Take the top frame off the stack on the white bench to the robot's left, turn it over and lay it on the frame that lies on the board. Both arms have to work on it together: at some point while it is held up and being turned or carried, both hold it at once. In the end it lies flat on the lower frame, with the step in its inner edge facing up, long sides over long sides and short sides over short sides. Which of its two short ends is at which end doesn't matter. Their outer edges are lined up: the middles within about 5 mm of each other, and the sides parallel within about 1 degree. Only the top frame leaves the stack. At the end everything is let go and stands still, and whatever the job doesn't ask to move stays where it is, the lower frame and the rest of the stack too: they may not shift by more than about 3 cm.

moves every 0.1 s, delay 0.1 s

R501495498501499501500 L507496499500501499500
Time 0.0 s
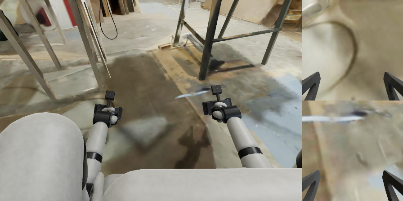C547 R585653385515563576597478500089e574603266 L442658382486566573597523498089e454604265

R502489498502498501500 L514491499501503499500
R502480494503494503500 L527483497502506498500
R505476490503492504500 L540478496502509496500
R510470487503491505500 L548473493503511495500
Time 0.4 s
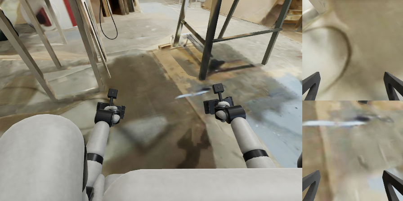C547 R585648384508561579598480505089e577603263 L449653382491565575598521494089e454605263

R509468485503490505500 L551470492503511495500
R508465485504489505500 L555469491503512495500
R507466484504488505500 L555468492503512495500
R506467484504488505500 L553468492503512495500
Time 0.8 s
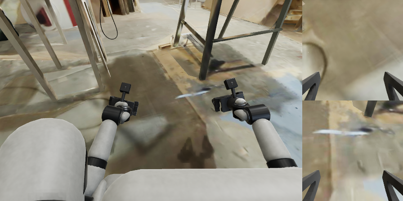C547 R588634379492556582597487519089e586602254 L470640379507561579597514480089e454606259

R506466484505489505500 L554468492503512495500
R504465485505489506500 L555467492503512495500
R504465485505488506500 L555466492504512494500
R504464485505488505500 L554462494505512494500
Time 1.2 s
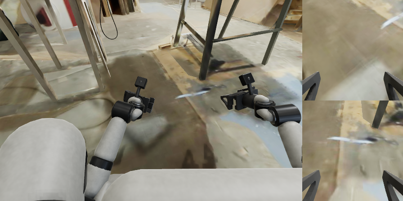C547 R591621372474550583594493533089e593599246 L492629375524557578593508465089e455606259

R504464485505488505500 L555463494504512494500
R503464485505488505500 L556463494504512494500
R504464485504488505500 L556461494504512494500
R503465485504488505500 L554462494504512495500
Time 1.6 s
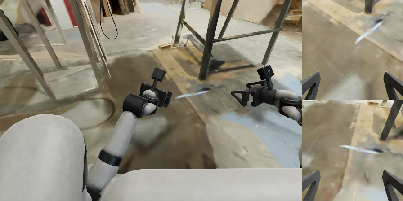C547 R594607366457542580588497548089e597596241 L513615373541551576587503451089e458605264

R503465486505489505500 L553462494504512495500
R503472488504491505500 L545469495504510495500
R503477490503492504500 L538475495503508496500
R503484493502494503500 L526483496502506497500
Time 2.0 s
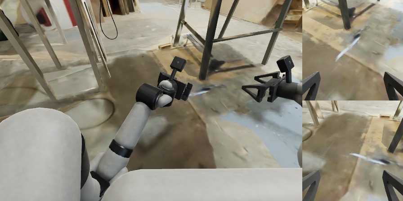C547 R595594361444535575580500560089e600594240 L532601371555543572579501439089e462603270

R502486495502496502500 L520488497501504498500
R500492498 L510495499
R500495500 L506499498
R500497500 L502501499
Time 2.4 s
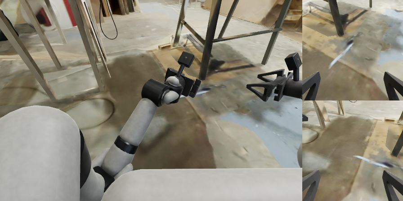C547 R596591359440533573577501564089e601593240 L538597370559540570577499436089e464602272

R500496500 L502502499
R499496500 L502502499
R500497500 L502502499
L502500499
hold
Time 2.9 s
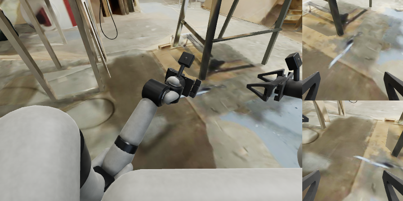C547 R596590359439532573577501564089e601593240 L539597370559541570576499435089e465602272

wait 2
R500492500e499493500 L500494500e499493500
R500485500e499486500 L500486500e499486500
R500481500e500481500 L500479500e499481500
R500480500e499480500 L499477500e499479499
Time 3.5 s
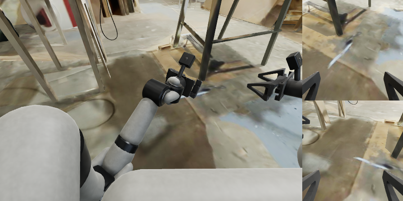C547 R596590359439532573577501564089e601593240 L539598370559541569576499435089e464602273

R500479501e499477500 L499477500e500477498
R500479501e499478500 L499476500e500478499
R500480501e499478500 L499476500e500478499
R500480500e499479499 L499476500e500478499
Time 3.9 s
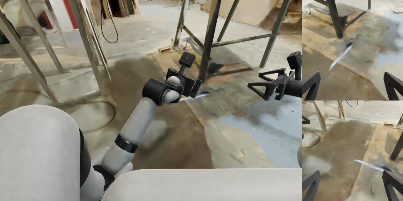C547 R596589359439531573577501564089e601593240 L539597370559541569576499435089e464602273

R500480500e499479499 L499476500e500478499
R500481500e499479499 L499477500e500479499
R500481500e500479499 L499477500e500479499
R500481500e500479499 L499477500e500479499
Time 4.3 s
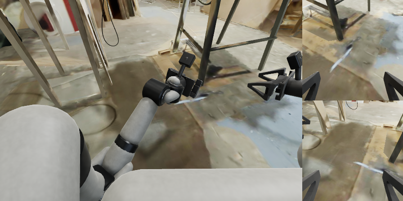C547 R596589359439531573577501564089e601593240 L539597370559541569576499435089e464601273

R500480501e499478500 L499478500e500478499
R501480501e499478500 L499478500e500478499
R500480500e500478499 L499478500e500478499
R500481500e500479499 L499478501e500479499
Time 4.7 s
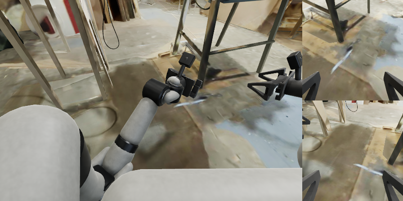C547 R596589359439531573577501564089e601593240 L539597370559541569576499435089e464602273

R500481500e499479499 L499478500e500478499
R500480501e499479500 L500477500e500478500
R500480501e500478500 L500477500e499478500
R501481500e499479499 L500477500e499478500
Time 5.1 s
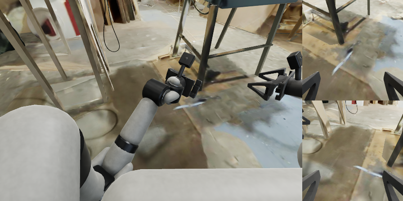C547 R596589359439531573577501564089e601593240 L539598370559541569576499435089e464602273

R500480500e499479499 L500476500e500478500
R500480500e500478499 L500477500e500478500
R500481500e500478499 L500477500e500478500
R500481501e499479499 L500477500e500478500
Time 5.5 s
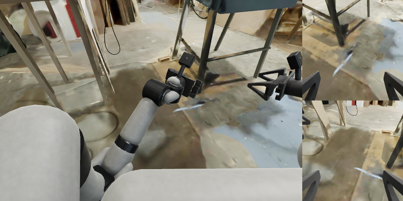C547 R596589359439531573577501564089e601593240 L539598370559541569576499435089e464602273

R500480501e499479500 L500476500e500478500
R500480500e499479499 L500477500e500478500
R500480500e499478499 L500478500e500478500
R501480501e500478499 L500477500e500478500
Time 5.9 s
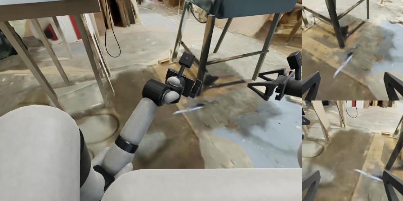C547 R596589359439531573577501564089e601593240 L539598370559541569576499435089e464602273

R501480501e500478500 L500477500e500478500
R500480500e499479499 L500477500e500478500
R500480500e499479499 L500477500e500478500
R500480500e500478499 L500478500e500478500
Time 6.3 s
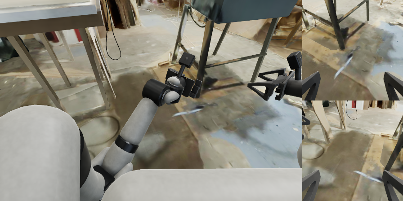C547 R596589359439531573577501564089e601593240 L539598370559541569576499435089e464602273

R501481501e500478499 L500478500e500478500
R501481501e499479500 L500478500e500478500
R500480500e499479499 L500477500e500478500
R500480500e499479499 L500477500e500478500
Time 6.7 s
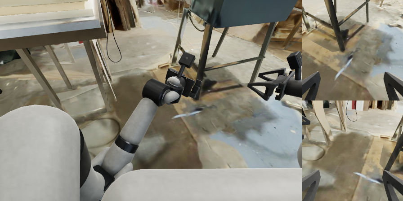C547 R596589359439531573577501564089e601593240 L539598370559541569576499435089e464602273

R500480500e499478499 L500477500e500478500
R500480501e500478499 L500478500e500478500
R501481501e500478499 L500478500e500478500
R500481500e499479499 L500478500e500478500
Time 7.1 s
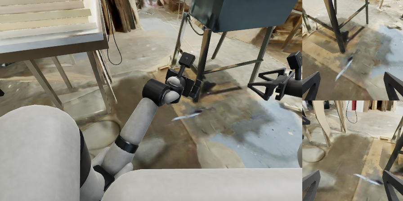C547 R596589359439531573577501564089e601593240 L539598370559541569576499435089e464602273

R500480500e499479499 L500478500e500478500
R500480500e499479499 L500478500e500478500
R501480500e500478499 L500478500e500478500
R500480501e500478499 L500478500e500478500
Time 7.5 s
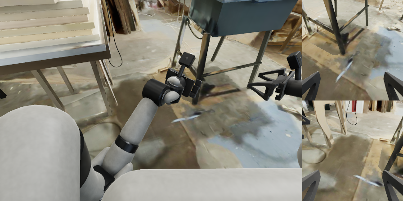C547 R596589359439531573577501564089e601593240 L539598370559541569576499435089e464602273

R500480501e499479500 L500478500e500478500
R500480500e499479499 L500478500e500478500
R500480500e499478499 L500478500e500478500
R500480500e500478499 L500478500e500478500
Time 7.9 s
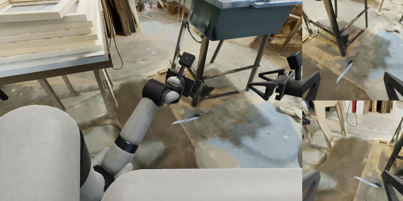C547 R596589359439531573577501564089e601593240 L539598370559541569576499435089e464602273

R501480501e500478499 L500478500e500478500
R501481501e499479500 L500478500e500478500
R500480500e499479499 L500478500e500478500
R500480500e499479499 L500478500e500478500
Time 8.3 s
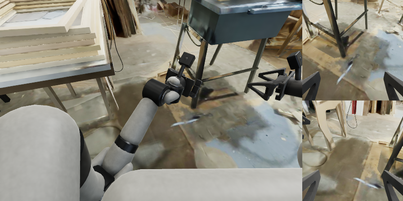C547 R596589359439531573577501564089e601593240 L539598370559541569576499435089e464602273

R500480500e499479499 L500478500e500478500
R501481501e500478499 L500478500e500478500
R501481501e500478499 L500478500e500478500
R500480500e499479499 L500478500e500478500
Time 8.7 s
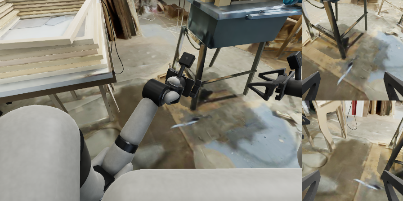C547 R596589359439531573577501564089e601593240 L539598370559541569576499435089e464602273

R500480500e499479499 L500477500e500478500
R500486500e499485499 L500484500e500484500
R500494501e500492499 L500491500e500491500
R500499501e499497499 L500496500e500496500
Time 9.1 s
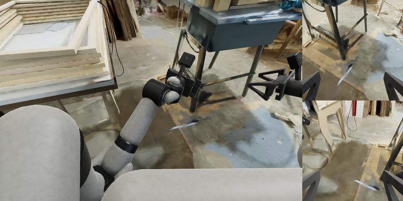C547 R596589359439531573577501564089e601593240 L539598370559541569576499435089e464602273

Re499499499 L500498500e500498500
Re499499499 Le500498500
Re499499499 Le500498500
hold
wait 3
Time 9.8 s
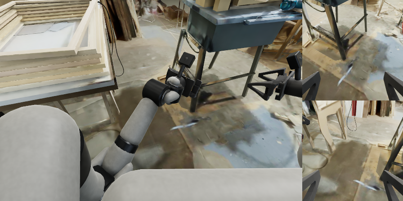C547 R596589359439532573577500564089e601592240 L539598370559541569576499435089e464601273

R501493500e499493499 L500492500e499492500
R501486500e499486499 L500485500e499485500
R500479500e499480499 L500480500e499480500
R500477500e500479499 L500479500e500478500
R500477500e500478499 L500478500e500478500
